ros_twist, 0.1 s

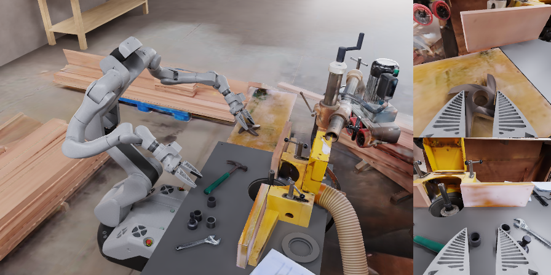R 462 -263 161, 83 -1 -56, -2 -100 0, 61. L 535 464 48, 69 -24 -68, -33 -94 0, 64. Camera 955 -1459 1288, -29 77 -56, 94 35 0

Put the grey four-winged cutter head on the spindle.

right_twist: {linear: {x: 0.000, y: 0.000, z: 0.000}, angular: {x: 0.00, y: 0.00, z: 0.00}}
right_gripper: {position: 0.062}
left_twist: {linear: {x: 0.002, y: -0.002, z: 0.211}, angular: {x: 0.00, y: 0.00, z: 0.00}}
left_gripper: {position: 0.023}
